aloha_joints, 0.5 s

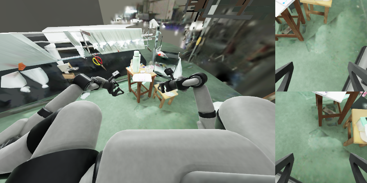R joints 1 28 6 -148 58 90 20, 488 -148 179, 63 29 -72, 42 -91 0, 89. L joints 7 64 15 -142 35 51 -47, 482 177 160, 38 -61 -69, -85 -53 0, 89. Torso joints 300. Base. Camera 63 57 556, 70 -2 -71, -1 -100 2
[0.122, 1.113, 0.270, -2.479, 0.616, 0.887, -0.812, 0.99, 0.021, 0.483, 0.101, -2.576, 1.010, 1.566, 0.342, 0.99, 0.300, 0.000, 0.000, 0.000]

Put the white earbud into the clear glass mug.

[0.122, 1.113, 0.270, -2.479, 0.616, 0.887, -0.812, 0.99, 0.021, 0.483, 0.101, -2.576, 1.010, 1.566, 0.342, 0.99, 0.300, 0.025, 0.002, 0.000]
